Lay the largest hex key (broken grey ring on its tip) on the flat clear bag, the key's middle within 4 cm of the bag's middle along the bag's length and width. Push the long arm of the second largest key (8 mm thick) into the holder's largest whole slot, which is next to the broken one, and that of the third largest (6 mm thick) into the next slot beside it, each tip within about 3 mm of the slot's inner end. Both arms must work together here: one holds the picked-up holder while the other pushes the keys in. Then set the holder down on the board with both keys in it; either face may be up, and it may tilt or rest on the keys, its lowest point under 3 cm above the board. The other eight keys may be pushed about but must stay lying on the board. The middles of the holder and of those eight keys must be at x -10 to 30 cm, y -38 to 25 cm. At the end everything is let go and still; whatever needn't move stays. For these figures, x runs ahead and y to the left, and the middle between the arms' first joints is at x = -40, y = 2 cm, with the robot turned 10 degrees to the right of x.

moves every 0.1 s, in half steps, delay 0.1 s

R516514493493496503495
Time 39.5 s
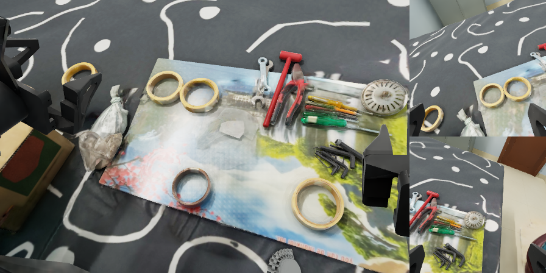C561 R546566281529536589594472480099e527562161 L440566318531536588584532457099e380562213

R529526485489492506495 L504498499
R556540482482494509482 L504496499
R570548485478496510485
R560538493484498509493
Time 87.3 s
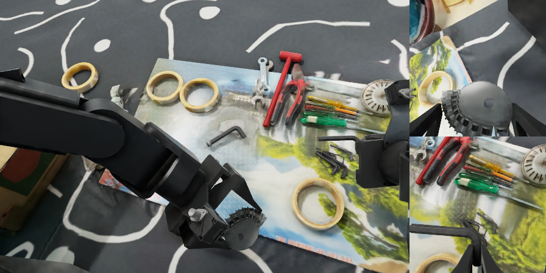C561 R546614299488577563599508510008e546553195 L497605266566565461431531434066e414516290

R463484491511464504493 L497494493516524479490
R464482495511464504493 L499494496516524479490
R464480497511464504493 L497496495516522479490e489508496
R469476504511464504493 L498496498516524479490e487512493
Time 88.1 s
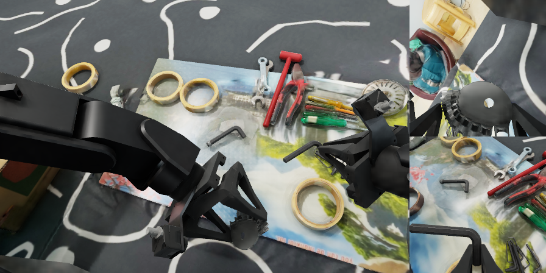C561 R529606295447562558578510562008e555546199 L498601265570552452432568474066e413517289

R470482498510464502493 L495510495516520483490
R470482498510464502493 L495508495516520481490e496520489
R473482501510464502493 L500506490514524478490e498524487
R472482499510464502493 L505504493512520478490
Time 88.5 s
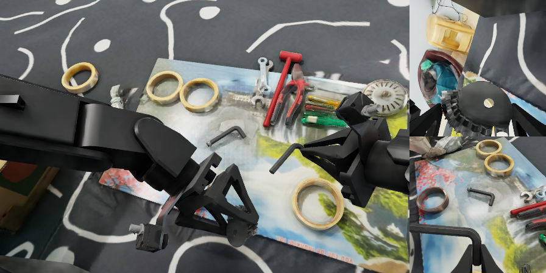C561 R521602293430554547559506581008e558541206 L496603265569549447440580496066e414519288

R472484499510464500493 L504504499516520479490
R468488496510468500493 L507500497516522479490
R466496496506472501493 L503504493514522480490
R478500498502484498493 L501506492506512489490
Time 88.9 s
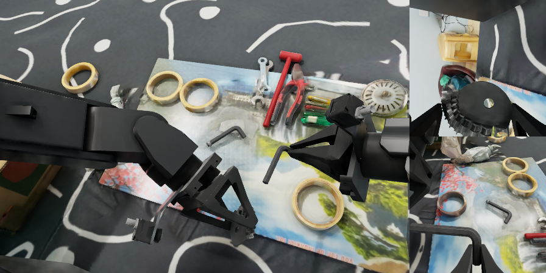C561 R515599292419549533539500592008e560535215 L497602266568544441455588515066e415522287

R482508501500494498493 L501510492503504496490e498516489
R478506500 L500504490503506494490e496514491
R476512496 L504498491500504492490
R473516493 L503500496501504496490
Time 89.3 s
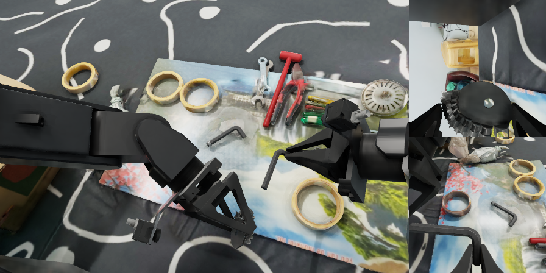C561 R514600291419549531535499594008e560533217 L496603265566544439461589521066e415524285

R473516491 L505500497501502496490
R475516491 L508496491
R477514492 L506498489
R477514492 L506498489
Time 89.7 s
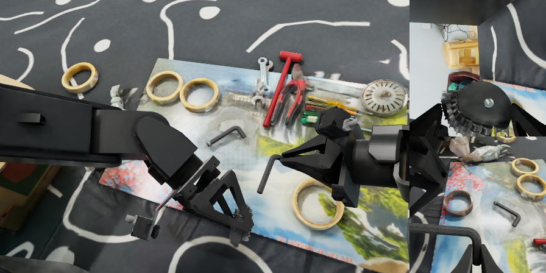C561 R513602290419549531535499594008e559534216 L496603266566544439462590523066e416524285

R479512492 L506498489
R480508496 L506498489
R484504501 L506498489
R484504501 L506498491
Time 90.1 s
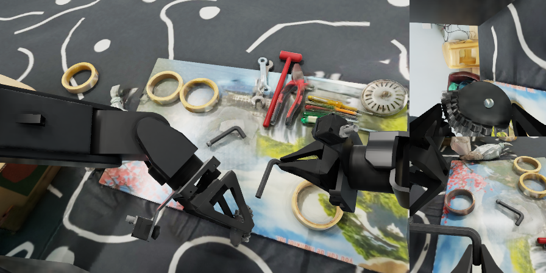C561 R512603289419549531535500594008e559535216 L496603265566543439462590523066e416524285

R484504501 L503498496
R484502501
R484502501
R487500502
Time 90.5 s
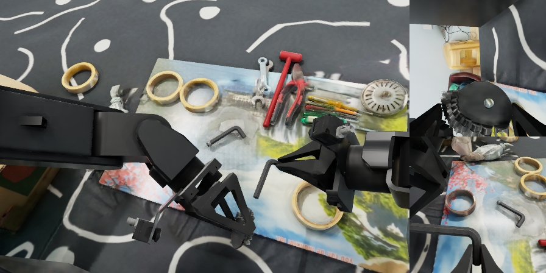C561 R511604289418549530534500594008e558535216 L496603265566543438463590523066e416524285

R492500500
R492500500
R492500500
R492500500
R494502501
R492500500
R492500500
R494500501
R494500501
R496500501
R494500501
R496500501
R494500501
R494498497500498502493 L504494499501498496490
R493494495499498506493 L506490499501498494490
R495494495 L504492501501498494490
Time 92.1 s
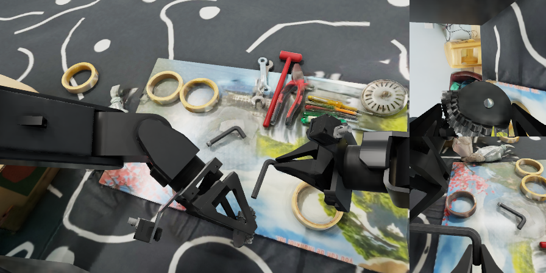C561 R511603289418548530534500594008e558535216 L497602265567542439464590523066e416524285

R495496495497498504493 L502494502
R496498497
hold
hold
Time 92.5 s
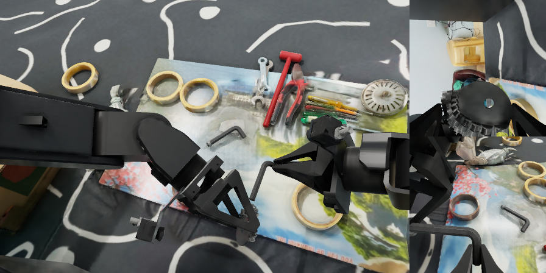C561 R510603288416547529533501594008e558535216 L498602265569541440466591523066e416525285

hold
hold
hold
hold
hold
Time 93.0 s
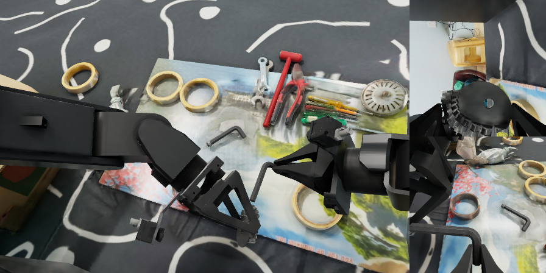C561 R510603288416547528533502594008e558535216 L498601265568541439466591523066e416525285

hold
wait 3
R501500496 L502498500500498498490
R500500492498498500493 L504498501
R500500490 L502498500
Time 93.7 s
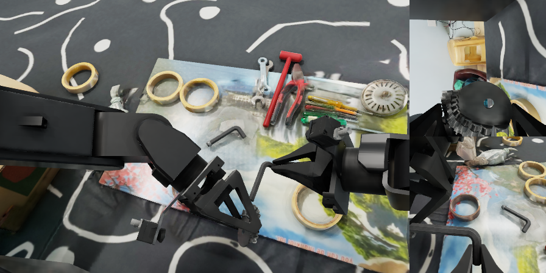C561 R509603288416546528533502594008e558535216 L499601265569540440466591523066e416525285

R501500492496498499493 L502498502500498498490
R505504493496498497493 L502496502
R507508493499498494493 L502496502
R507510495499498494493 L503494505499498496490
